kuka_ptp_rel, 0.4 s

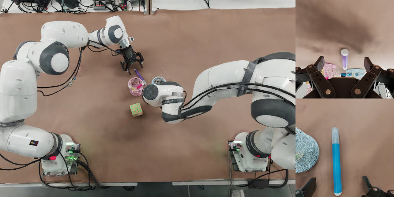R joints 63 26 3 -123 -26 140 136, 245 -50 17, 17 -19 -97, -74 -67 0, 84. L joints -15 54 -20 -82 -20 112 -50, 475 100 18, -57 -36 -74, 55 -84 -1, 85. Camera -95 25 1038, 35 0 -94, -1 -100 -1

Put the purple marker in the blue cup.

R: PTP_REL {A1 0.27, A2 0.01, A3 -0.28, A4 0.00, A5 0.20, A6 0.04, A7 -0.14}
R: GRIP(85.0)
L: PTP_REL {A1 0.00, A2 0.00, A3 -0.05, A4 0.00, A5 0.00, A6 0.00, A7 0.00}
L: GRIP(42.7)
